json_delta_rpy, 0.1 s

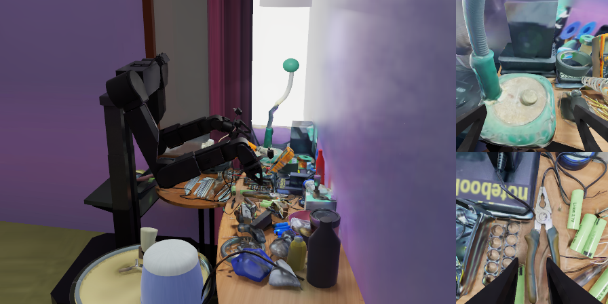R 521 -141 70, 46 4 -89, 10 -99 1, 31. L 447 236 148, 93 2 -36, 1 -100 -2, 99. Camera 570 -1825 810, -10 93 -34, 99 11 0

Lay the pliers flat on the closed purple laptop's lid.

{"right": {"position": {"x": 0.2, "y": -0.3, "z": -3.1}, "grip": 0.32}}
